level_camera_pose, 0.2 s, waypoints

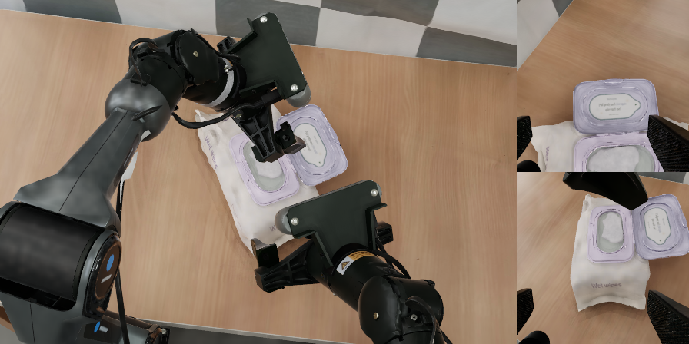R 47 834 273, -40 72 57, 90 18 40, 99. L 28 817 432, 54 82 18, 34 -2 -94, 99. Camera 956, 0 92 39, 100 0 0
R512709318460572557590518540099 L507704358554582518534498406099

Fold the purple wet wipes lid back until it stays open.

R513706318461572557590518539100 L505703357553583517533498406100
